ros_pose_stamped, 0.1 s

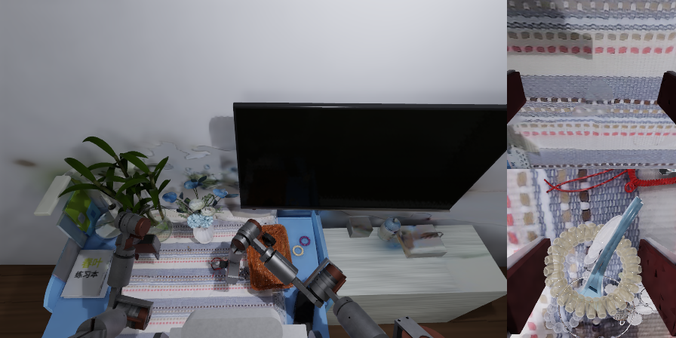R 405 69 32, 2 20 -98, 100 -8 1, 50. L 463 432 86, -1 0 -100, -2 -100 0, 84. Camera -51 -37 1222, 67 -1 -75, -2 -100 -1
right_pose: {position: {x: 0.4054, y: 0.0694, z: 0.0321}, orientation: {x: -0.732, y: -0.674, z: -0.076, w: 0.064}}
right_gripper: {position: 0.0505}
left_pose: {position: {x: 0.4634, y: 0.4321, z: 0.0865}, orientation: {x: -1.000, y: 0.010, z: 0.006, w: 0.001}}
left_gripper: {position: 0.0840}

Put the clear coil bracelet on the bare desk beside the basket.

right_pose: {position: {x: 0.4132, y: 0.0885, z: 0.0460}, orientation: {x: -0.729, y: -0.674, z: -0.095, w: 0.070}}
right_gripper: {position: 0.0463}
left_pose: {position: {x: 0.4634, y: 0.4322, z: 0.0865}, orientation: {x: -1.000, y: 0.010, z: 0.006, w: 0.001}}
